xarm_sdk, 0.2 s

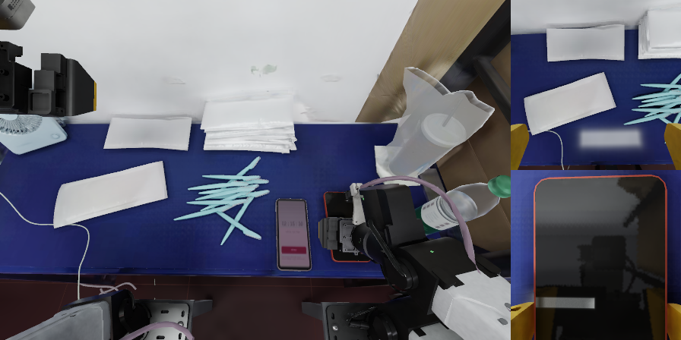R 184 -200 20, 42 3 -91, 1 -100 -3, 84. L 270 273 328, 48 0 -88, -1 -100 -1, 94. Camera 54 2 549, 46 1 -89, 1 -100 -1
right.set_servo_cartesian([184.3, -200.0, 19.7, -178.4, -24.5, -0.2])
right.set_gripper_position(759)
left.set_servo_cartesian([269.6, 272.5, 328.1, -179.2, -28.7, -1.2])
left.set_gripper_position(850)

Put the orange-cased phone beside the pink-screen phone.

right.set_servo_cartesian([180.2, -203.7, 14.2, -179.8, -23.9, -0.5])
right.set_gripper_position(690)
left.set_servo_cartesian([269.7, 272.5, 328.4, -179.2, -28.8, -1.3])
